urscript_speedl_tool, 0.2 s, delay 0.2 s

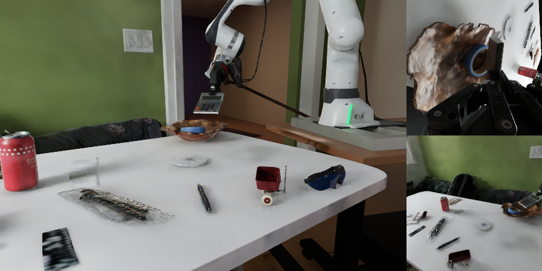R 38 68 1194, -23 64 -73, -18 -77 -62, 10. Camera 239, 0 20 98, 100 0 0

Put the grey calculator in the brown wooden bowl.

speedl(in_tool([-0.013, -0.066, 0.030, 0.00, 0.00, 0.00]), a=5)
rq_move(254)
